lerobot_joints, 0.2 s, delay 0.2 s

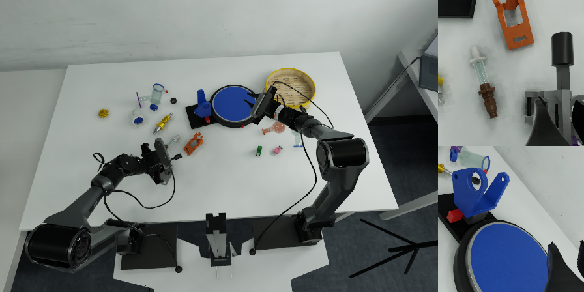R joints 2 101 -51 -60 -43 5, 440 -142 169, 72 63 -29, 67 -51 54, 20. L joints -10 67 -27 -38 29 91, 236 183 92, 41 -38 -83, -89 -35 -28, 25. Camera -144 -4 924, 46 -1 -89, -6 -100 -1
{"right_j1.pos": 2.2, "right_j2.pos": 100.9, "right_j3.pos": -50.8, "right_j4.pos": -59.9, "right_j5.pos": -43.3, "right_j6.pos": 5.1, "right_grip.pos": 20, "left_j1.pos": -10.4, "left_j2.pos": 67.2, "left_j3.pos": -27.3, "left_j4.pos": -37.7, "left_j5.pos": 29.1, "left_j6.pos": 90.8, "left_grip.pos": 26}

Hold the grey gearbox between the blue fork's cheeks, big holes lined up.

{"right_j1.pos": 2.2, "right_j2.pos": 100.9, "right_j3.pos": -50.8, "right_j4.pos": -59.9, "right_j5.pos": -43.3, "right_j6.pos": 5.1, "right_grip.pos": 20, "left_j1.pos": -10.4, "left_j2.pos": 67.2, "left_j3.pos": -27.3, "left_j4.pos": -37.7, "left_j5.pos": 29.1, "left_j6.pos": 90.8, "left_grip.pos": 0}
